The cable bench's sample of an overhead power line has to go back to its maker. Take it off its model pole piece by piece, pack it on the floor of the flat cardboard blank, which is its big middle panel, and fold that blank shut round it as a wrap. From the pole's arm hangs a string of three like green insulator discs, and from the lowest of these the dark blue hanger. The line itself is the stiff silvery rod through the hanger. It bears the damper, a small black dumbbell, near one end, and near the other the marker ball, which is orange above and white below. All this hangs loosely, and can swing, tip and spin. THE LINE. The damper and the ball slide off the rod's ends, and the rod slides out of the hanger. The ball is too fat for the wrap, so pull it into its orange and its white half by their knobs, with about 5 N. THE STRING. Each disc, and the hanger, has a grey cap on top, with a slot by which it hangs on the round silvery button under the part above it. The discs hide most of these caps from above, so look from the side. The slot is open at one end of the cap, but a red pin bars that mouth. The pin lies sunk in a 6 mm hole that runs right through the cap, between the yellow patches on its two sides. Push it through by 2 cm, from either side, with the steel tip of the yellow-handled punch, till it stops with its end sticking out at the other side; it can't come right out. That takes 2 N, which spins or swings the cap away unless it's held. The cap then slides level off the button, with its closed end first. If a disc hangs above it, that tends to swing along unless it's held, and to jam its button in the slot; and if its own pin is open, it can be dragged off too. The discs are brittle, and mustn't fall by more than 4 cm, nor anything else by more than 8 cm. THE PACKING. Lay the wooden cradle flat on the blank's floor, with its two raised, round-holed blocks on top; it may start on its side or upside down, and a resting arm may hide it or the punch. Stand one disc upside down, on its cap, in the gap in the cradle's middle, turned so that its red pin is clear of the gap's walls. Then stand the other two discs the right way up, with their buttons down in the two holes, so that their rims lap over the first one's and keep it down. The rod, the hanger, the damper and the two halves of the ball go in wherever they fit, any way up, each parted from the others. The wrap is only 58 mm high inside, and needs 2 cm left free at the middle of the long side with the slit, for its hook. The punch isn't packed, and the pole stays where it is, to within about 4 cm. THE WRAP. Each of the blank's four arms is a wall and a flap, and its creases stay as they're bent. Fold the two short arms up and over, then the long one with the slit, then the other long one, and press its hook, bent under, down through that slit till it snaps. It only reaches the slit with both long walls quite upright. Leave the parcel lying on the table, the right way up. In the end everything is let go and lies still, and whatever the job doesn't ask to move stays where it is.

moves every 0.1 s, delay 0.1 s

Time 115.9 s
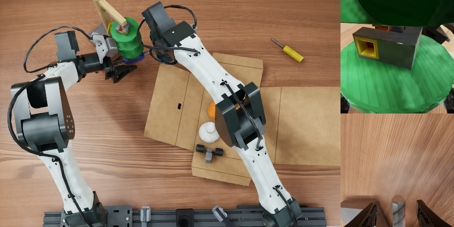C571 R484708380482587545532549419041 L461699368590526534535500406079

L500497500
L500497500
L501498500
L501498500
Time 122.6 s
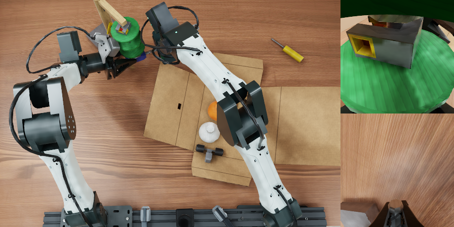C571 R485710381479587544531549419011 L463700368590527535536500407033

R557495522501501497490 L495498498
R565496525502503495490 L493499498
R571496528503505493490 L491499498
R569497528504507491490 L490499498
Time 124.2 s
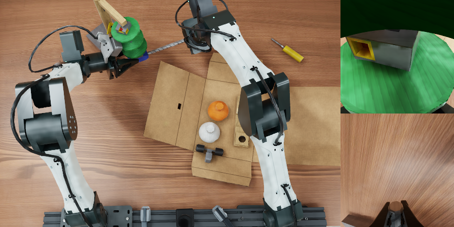C571 R505710388471587539532547418011 L464700368590527534535500406033

R559492525506507490490 L490499499
R559493525506507490490 L490499499
R546492520505505491490 L493500499
R521491511505502493490 L498500498
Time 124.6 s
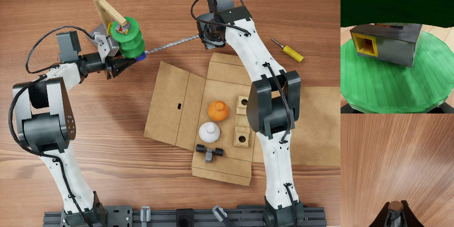C571 R519711393477588541529547417011 L462699368590526535536500407033

R504490507504500496490
R496489506504499499490
R494489505504499500490
R494489505503499500490
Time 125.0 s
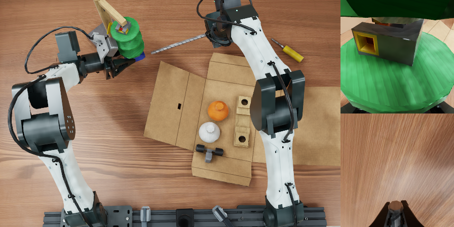C571 R525711394482589543530546416011 L462699368590525535536500407033

R493489505503499500490
R493489505504499500490
R493489505504499501490
R493489505503498501490
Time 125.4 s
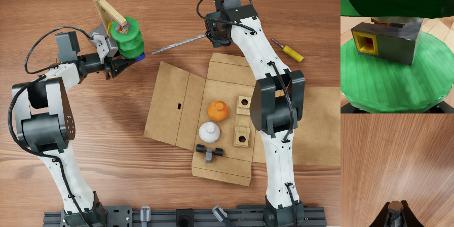C571 R525711394483589543530546416011 L462699368590525535536500407033

R493489504503498501490
R493489504503498501490
R493489504503499501490
R492489504503499501490
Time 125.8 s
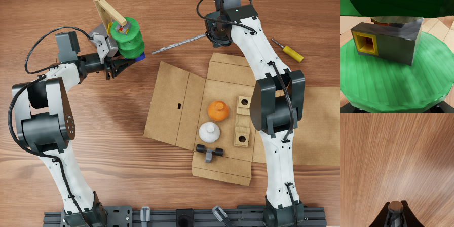C571 R525711394483589543531546417011 L462699368590525534536500407033

R495475498502496500490 L500501500500500500527
R497462493501493498490 L500501500500500500527
R498447492502490498490 L499503502499499502516
R496448501506491500490 L497506504499498504500
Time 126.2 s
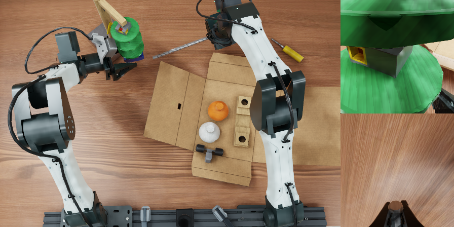C571 R526710390485592537535540415011 L462698366592522532533499406058

R498447497506489500490 L497507506500497504500
R502448488503487498490 L496505508501496505500
R500449490503487499490 L496506509500496505500
R502452488504483498490 L496507508499496505500
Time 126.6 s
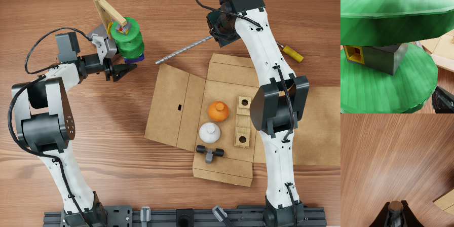C571 R527700386485594531545535417011 L463697366593521531532499405059

R505463483502480497490 L496507508499496505500
R509476473498478495490 L489502505499496505500
R511471472500476495490 L482496503499496505500
R512467468500475495490 L473492502502496506500
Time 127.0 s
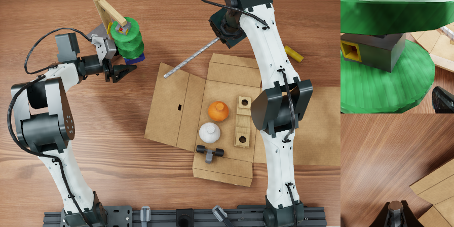C571 R529696380486596524559527424011 L462698365593521530532496405059

R512464466500474494490 L468489502506497507500
R512466466500474494490 L467489501509498508500
R513470466499474494490 L467490500511499509500
R514474466498475494490 L478498503511500509500
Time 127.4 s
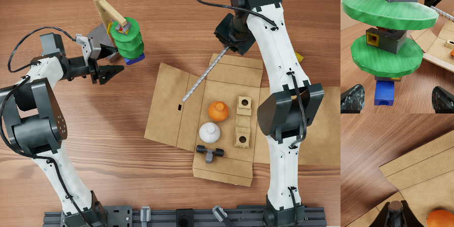C571 R533692367489599511579515441011 L452693362593521532534488407059

R516476467499475493490 L488506506511500509500
R516489468499476493490 L497514505505500508500
R516500469499477493490 L499516503500500507500
R511499480501484495490 L500517501497500506500
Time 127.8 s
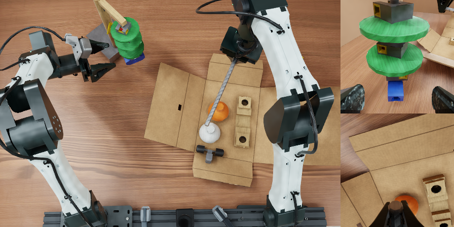C571 R537691357494600501591506459011 L448689362592519534535501406059

R509506485502487496490 L500517501496499506500
R508511489503489497490 L499516502497499506500
R508514486502490497490 L499517502496499506500
R506508489502492498490 L500517502495499505500
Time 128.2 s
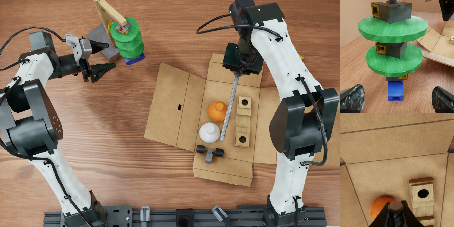C571 R540701350499600497597500474011 L448689362592519534534503406059

R504503494503494499490 L500517502495499505500
R502499499505496500490 L500517502495499505500
R501498501505498501490 L500517502495499505500
R501496501504499501490 L499517502495499505500
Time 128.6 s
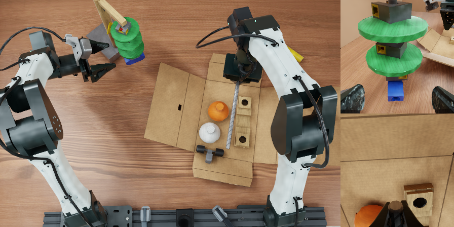C571 R541708347502600495598497480011 L448689362592519534534503406059

R501495501504499501490 L499517502495499505500
R501494502504500501490 L500515501496499505500
R501495501504500501490 L500514501496499504500
R501495502504500501490 L500514501496499504500
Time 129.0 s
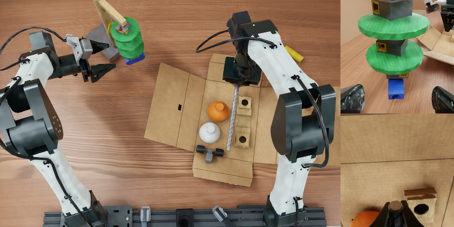C571 R541712347502600495598497481011 L448690362592521534534503406059

R501495501504500501490 L500514501496499504500
R501492502504500501490 L500514500495499503500
R501490502504500501490 L501513500495500503500
R501487503504500501490 L501513500495500503500
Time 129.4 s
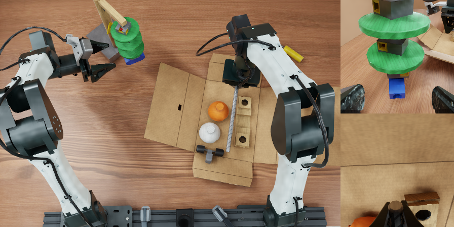C571 R541714346502600495598497481011 L448690363591521534535503406059

R501487503504500501490 L500513501497500503500
R500487503504500501490 L500512503498500504500
R500487503504500501490 L500512503498500504500
R500486503504500501490 L500512503498499504500
R500487503504500501490 L500512503498499504500
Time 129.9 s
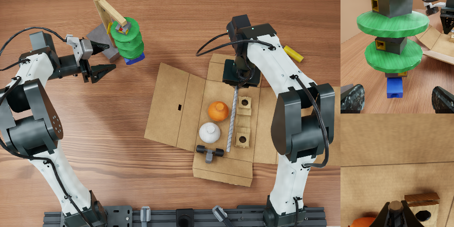C571 R541714346502600495598498481011 L448690362592521534535502406059

R500487503504500501490 L500512501496500503500
R500487503504500501490 L501512499495499503500
R500487503504500501490 L500512501497500504500
R500487503504500501490 L500512502497500504500
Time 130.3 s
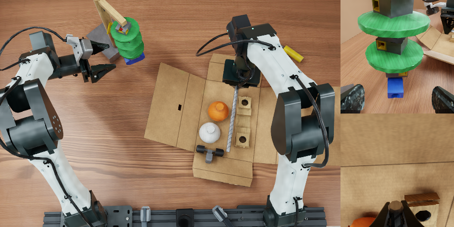C571 R541714346502600495598498481011 L448690362591521534535502406059

R500487503504500501490 L500512501497500504500
R501489502503500501490 L500512503498500504500
R500494502 L500511503498500504500
R500498501 L500511503498500504500
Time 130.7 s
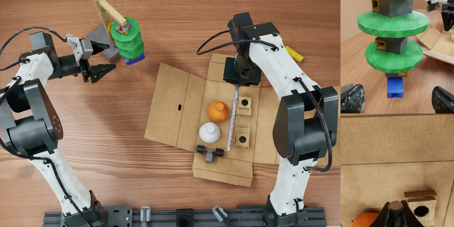C571 R541711347501600498598499481011 L448691362592522534535501406059

L500512503498500504500
L500512503498500504500
R500509501 L500512503498499504500
R500516502501499500490 L500512503498499504500
R501517500 L500512501496499503500
R501517498 L500513499495499503500
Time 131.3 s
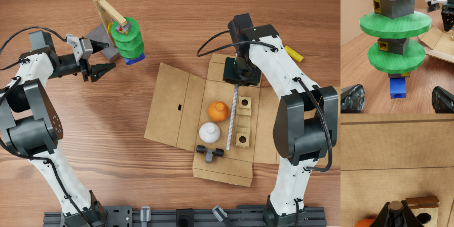C571 R541713348500600500598500481011 L448690363591521535535504406059

R501518498 L501513499495500503500
R501519498 L501512499495500503500
R501516497497500499490 L500512501497500503500
R501516497497500499490 L500512502498500504500
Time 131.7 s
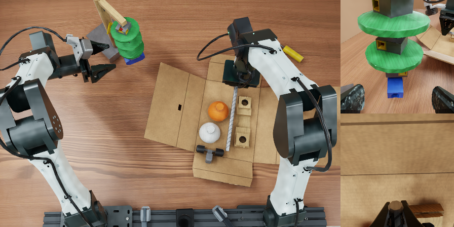C571 R541716348500600502598500482011 L448691362592522534535501406059

R501518497497500499490 L500512502498500504500
R502520496496500499490 L500512502498500504500
R502521496496500499490 L500512502498500504500
R501522496496500499490 L500512502497500503500
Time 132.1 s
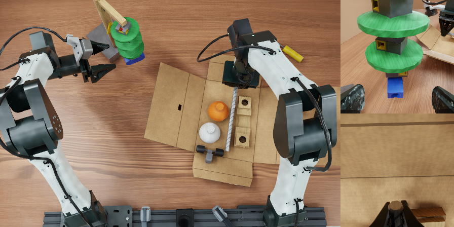C571 R541717349500600502598501482011 L448691362592522534535502406059

R501520495495500499490 L500512502497499503500
R501518495495500499490 L500512503498499504500
R501516496496500499490 L500512502497500503500
R501515496496500499490 L501512499495500503500
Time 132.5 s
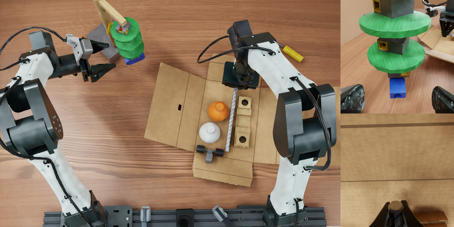C571 R541719349500600503598501482011 L448690363591521534535503406059

R501515496496500499490 L501512500496500503500
R501515496496500499490 L500511502498500504500
R501515496495500499490 L500511503498500504500
R501515496495500499490 L500511503498500504500
R501515496496500499490 L500511503498500504500
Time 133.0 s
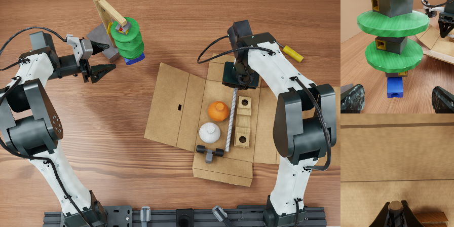C571 R541719349500600502598501482011 L448691362592522534535501406059

R501514496496500499490 L500511502498499504500
R501513496496500499490 L500511503498499504500
R501513496496500499490 L500510501497499503500
R501513496496500499490 L500510499496500502500
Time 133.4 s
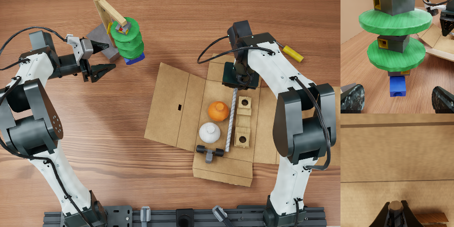C571 R541719348500600502598500482011 L448691363591523535535503406059

R501513496496500499490 L500509499496500501500
R501513496496500499490 L500509501
R501512497496500499490 L500508502
R500508498 L500506502
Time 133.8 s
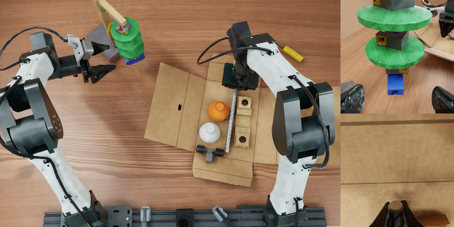C571 R541721348500600501598500482011 L448692362591523534535500406059

R500503499 L500506502
L500506502
L500506502
L500506501
L500507502
L500507501
L500507501
L500506501
L501506501
R500499501501499500514 L501506502
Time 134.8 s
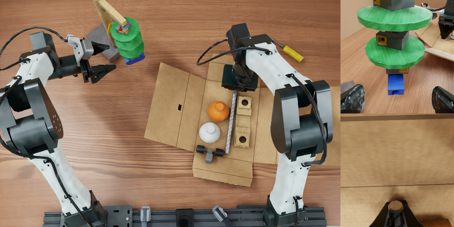C571 R542723347501600499598499482011 L448692362591523534535501406059

R500499502501499500511 L501506501
R500499501500500500508 L500506501
L500506501
L500506501
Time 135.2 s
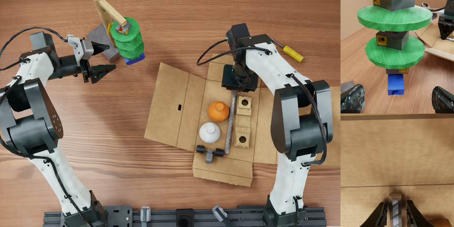C571 R542723347501600498598499482022 L448692362591523534535501406059

R500499502 L500506502
R499499502 L500506502
R500499502 L500506502
R500499502 L500507501
R500499502 L500507501
R500486502 L500506501
R500474502 L500505501
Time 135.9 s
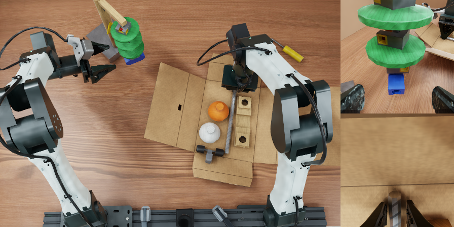C571 R542723347501600497598498482022 L448692363591523534535501406059

R499463505 L500505501
R498457508505500501500 L500505501
R511458509508498502500 L500505501
R524459510511497503500 L500505501
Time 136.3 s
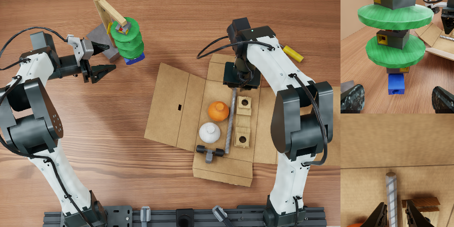C571 R542717345502600493598497483022 L448692363591523534535501406059

R535458509512496503500 L500505501
R526467505509496502500 L500504501
R523471502507494502500 L500502500
R526473500507493502500 L500501500
